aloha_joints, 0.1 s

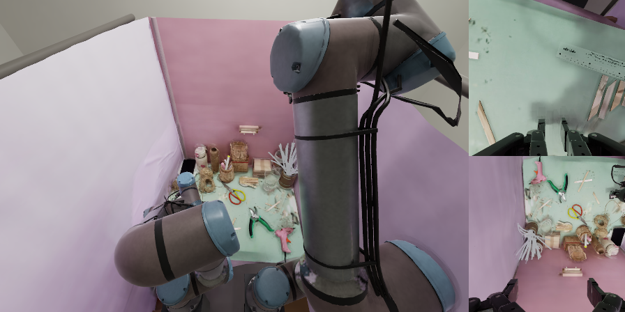R joints -73 -77 -48 -120 81 18, 370 -237 720, 46 -2 -89, 3 100 -1, 88. L joints -67 -86 -143 -42 90 10, 352 176 42, 0 0 -100, -23 97 0, 22. Camera -127 -34 987, 70 0 -71, 2 -100 1
[-1.165, -1.494, -2.493, -0.734, 1.574, 0.183, 0.25, -1.266, -1.343, -0.831, -2.090, 1.414, 0.306, 1.00]

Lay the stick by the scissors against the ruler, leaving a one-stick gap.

[-1.329, -1.571, -2.423, -0.728, 1.571, -0.198, 0.26, -1.266, -1.343, -0.831, -2.090, 1.414, 0.306, 1.00]
